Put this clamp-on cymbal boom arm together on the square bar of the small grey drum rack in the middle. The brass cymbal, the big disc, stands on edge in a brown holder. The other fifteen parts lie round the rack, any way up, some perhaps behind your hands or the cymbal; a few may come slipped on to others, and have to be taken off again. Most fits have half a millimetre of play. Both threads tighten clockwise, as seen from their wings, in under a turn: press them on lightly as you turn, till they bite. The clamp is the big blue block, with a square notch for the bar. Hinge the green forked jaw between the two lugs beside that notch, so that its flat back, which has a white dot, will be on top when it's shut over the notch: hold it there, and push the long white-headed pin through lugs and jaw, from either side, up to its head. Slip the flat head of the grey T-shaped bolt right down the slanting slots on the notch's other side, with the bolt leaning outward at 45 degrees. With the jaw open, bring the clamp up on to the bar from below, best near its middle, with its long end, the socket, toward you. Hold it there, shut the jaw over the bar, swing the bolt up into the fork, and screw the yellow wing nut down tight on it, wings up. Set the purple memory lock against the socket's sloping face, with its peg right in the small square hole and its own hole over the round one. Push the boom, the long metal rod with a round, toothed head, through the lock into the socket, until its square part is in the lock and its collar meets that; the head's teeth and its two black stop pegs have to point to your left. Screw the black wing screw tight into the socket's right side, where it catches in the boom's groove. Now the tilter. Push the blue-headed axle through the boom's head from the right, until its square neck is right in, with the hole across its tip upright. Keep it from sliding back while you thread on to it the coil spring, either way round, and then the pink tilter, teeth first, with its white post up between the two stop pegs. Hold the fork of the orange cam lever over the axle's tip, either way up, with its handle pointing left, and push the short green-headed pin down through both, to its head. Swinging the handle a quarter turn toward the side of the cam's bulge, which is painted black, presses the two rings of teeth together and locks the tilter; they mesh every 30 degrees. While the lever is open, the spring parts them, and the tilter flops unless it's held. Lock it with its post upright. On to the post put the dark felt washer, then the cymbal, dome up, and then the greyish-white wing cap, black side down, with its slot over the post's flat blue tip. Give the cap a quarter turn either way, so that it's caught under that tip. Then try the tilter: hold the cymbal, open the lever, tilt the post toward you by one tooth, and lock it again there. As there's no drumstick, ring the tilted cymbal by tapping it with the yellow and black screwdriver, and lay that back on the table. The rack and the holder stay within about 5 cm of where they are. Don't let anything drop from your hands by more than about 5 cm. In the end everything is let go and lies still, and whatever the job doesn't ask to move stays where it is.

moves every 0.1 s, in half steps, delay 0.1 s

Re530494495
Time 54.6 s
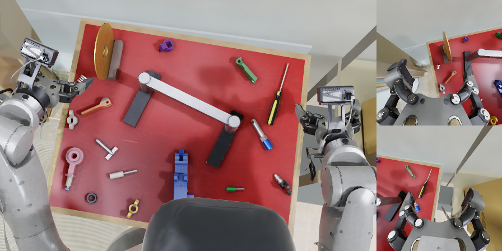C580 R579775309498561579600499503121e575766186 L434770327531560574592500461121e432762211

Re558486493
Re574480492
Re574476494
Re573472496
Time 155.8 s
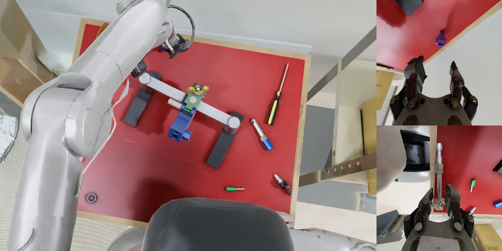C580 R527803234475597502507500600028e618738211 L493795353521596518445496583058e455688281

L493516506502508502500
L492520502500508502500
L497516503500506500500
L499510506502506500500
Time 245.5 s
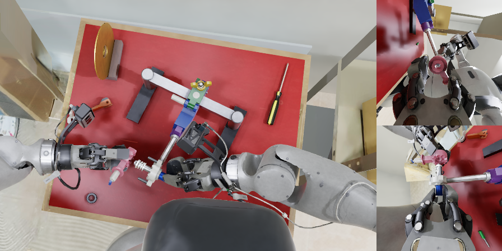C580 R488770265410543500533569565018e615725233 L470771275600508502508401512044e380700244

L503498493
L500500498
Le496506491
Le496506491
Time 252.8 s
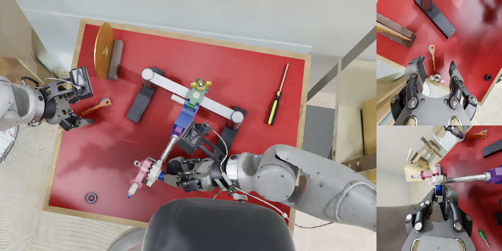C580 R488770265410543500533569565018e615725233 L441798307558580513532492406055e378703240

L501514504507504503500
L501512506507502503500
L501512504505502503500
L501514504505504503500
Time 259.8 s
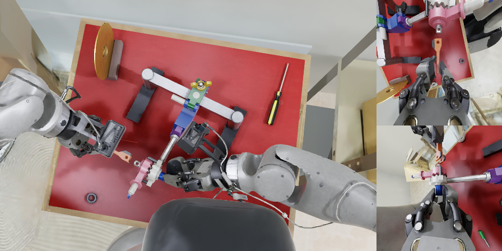C580 R488770265410543500533569565018e615725233 L457772280552582476457501410006e380682244

L505494495
L504496499
hold
hold
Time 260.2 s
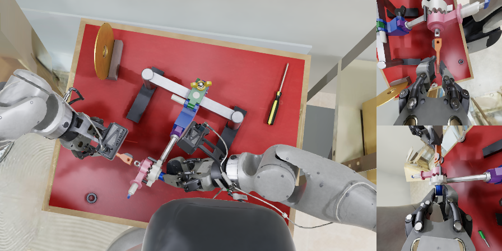C580 R488770265410543500533569565018e615725233 L458772279551582476456501410006e381679245

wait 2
L502498502502500500495
L504500501503502497495
L508500498
L509500496e510478510
L511500495e513472513
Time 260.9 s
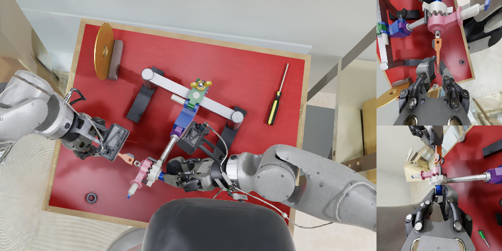C580 R488770265410543500533569565018e615725233 L460772279552582477455503411006e381679245

L509500494
L509500494
L509500494
L511500493e515474511
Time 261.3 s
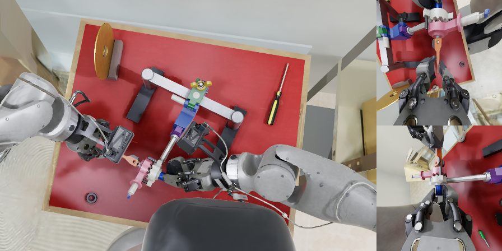C580 R488770265410543500533569565018e615725233 L462772278552582476455503411006e383675247

L511500493e520470514
L503500495
hold
hold
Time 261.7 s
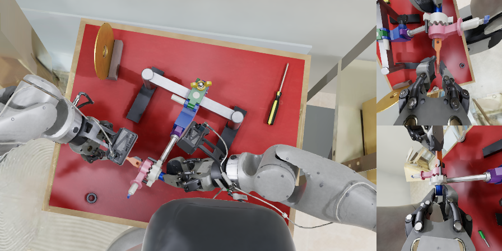C580 R488771265410543500533569565018e615725233 L463772277552582477455503411006e385672249

hold
R500500500500500500514
R500500500500500500513
R500500500500500500510
hold
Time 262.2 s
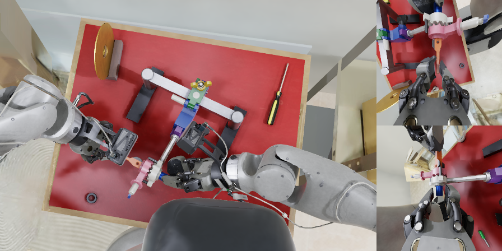C580 R488771265410543500533569565028e616725233 L463772277552582476455503411006e385672249

hold
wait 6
R522490499
R545480498502500498500
R564478500504494483500
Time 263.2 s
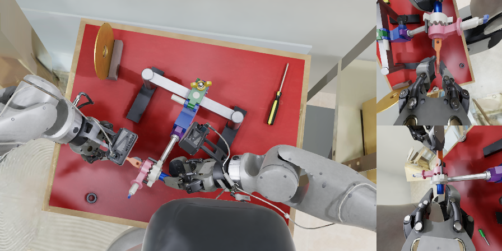C580 R491769265410543500533569565028e617724232 L463772277552582476455503411006e385672249

R569478495506488470500
R565476498509486467500
R563478496511484465500
R560482495509484465500
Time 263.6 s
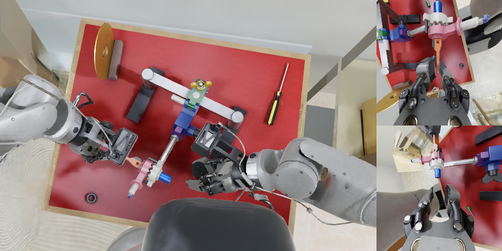C580 R504766263421561494540559570028e622715230 L463772277552582476455503411006e385672249

R556480496509484465500
R558480495508484463500
R556478496511484465500e498474511
R552480495511482465500e495476515
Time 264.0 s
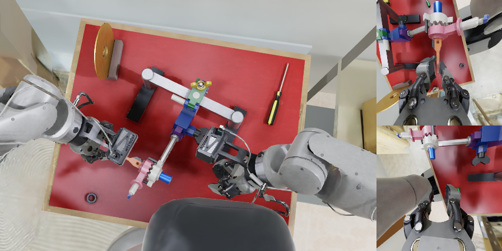C580 R516763261440580489545544578028e623707231 L463772277552582476455503411006e385672249

R550484493509482465500
R548484495509482465500
R548486493509482465500
R546490494506482464500
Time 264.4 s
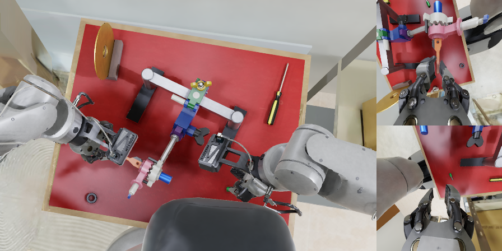C580 R527760259464592488544528585028e621702235 L463772277552582476455503411006e385672249

R544492494506480464500e477440534
R542492497506480464500e474432532
R547490498506480462500
R542492497506480464500
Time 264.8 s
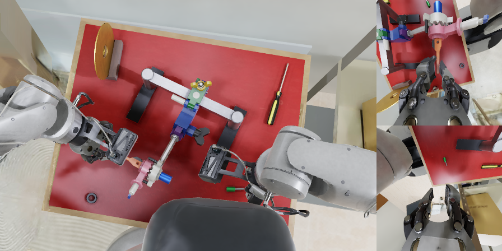C580 R537758258490599488537515592028e617691241 L463772277552582476455503411006e385672249

R538496498506480464500
R533506499504478464500e443412531
R527514500504476464500
R517526504504476464500
